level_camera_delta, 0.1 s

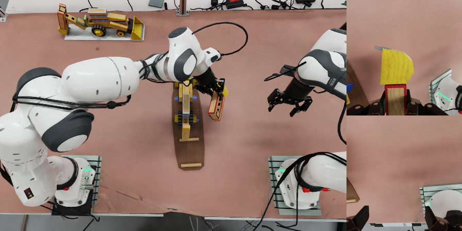R 422 828 279, -18 90 -40, 97 9 -23, 89. L 170 855 376, 49 82 -29, 82 -55 -16, 32. Camera 1057, -2 95 31, 100 3 0

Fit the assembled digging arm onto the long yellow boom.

R461487527500505503499 L474482503493503487468
